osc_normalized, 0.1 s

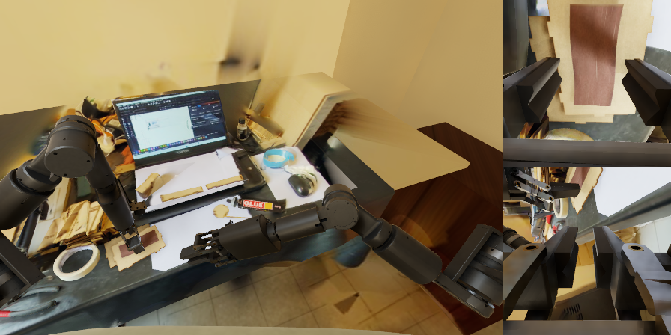R 391 134 90, 1 87 -49, -1 -49 -87, 13. L 468 307 30, 0 1 -100, -83 -56 -1, 55. Base. Camera 116 -1 598, 75 0 -66, 1 -100 1

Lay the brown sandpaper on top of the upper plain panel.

[0.000, 0.000, 0.000, 0.000, 0.000, 0.000, 0.64, -0.016, -0.006, 0.092, 0.000, 0.000, 0.000, -0.43, 0.000, 0.000, 0.000]
